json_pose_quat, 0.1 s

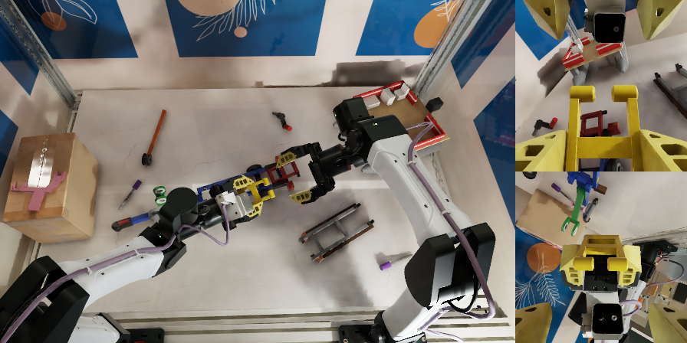R 304 -82 235, -11 84 -52, -84 -37 -41, 64. L 296 -11 186, 47 -87 -17, -84 -38 -39, 44. Camera -37 -10 905, 48 -1 -88, -2 -100 0
{"right": {"position": [0.304, -0.082, 0.235], "rotation": [0.402, -0.779, 0.393, 0.277], "gripper": 0.064}, "left": {"position": [0.296, -0.011, 0.186], "rotation": [0.210, 0.562, -0.516, 0.611], "gripper": 0.044}}

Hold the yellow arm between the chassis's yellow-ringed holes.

{"right": {"rotation": [0.403, -0.779, 0.393, 0.277], "gripper": 0.065}, "left": {"position": [0.294, -0.014, 0.196], "rotation": [0.219, 0.545, -0.514, 0.625], "gripper": 0.000}}
